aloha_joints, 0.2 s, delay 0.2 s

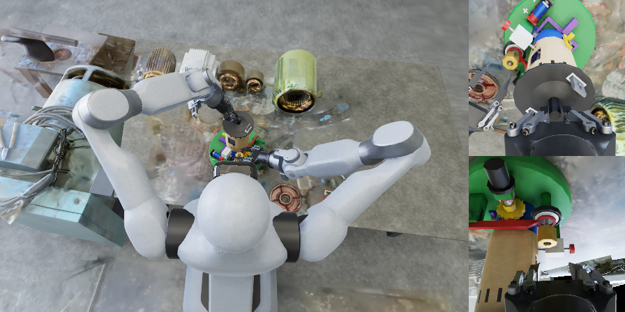R joints 63 47 -127 129 -86 -14 -14, 410 -20 207, 43 69 -58, -84 54 1, 47. L joints -69 -65 110 -91 85 -24 -37, 519 -11 295, 11 -49 -87, 98 21 0, 18. Camera -170 2 1291, 46 0 -89, 2 -100 1
[-1.201, -1.137, 1.913, -1.588, 1.490, -0.416, -0.642, 0.20, 1.105, 0.816, -2.221, 2.250, -1.499, -0.252, -0.236, 0.52]

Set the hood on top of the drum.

[-1.201, -1.138, 1.913, -1.586, 1.490, -0.418, -0.643, 0.43, 1.105, 0.816, -2.221, 2.250, -1.499, -0.252, -0.236, 0.52]
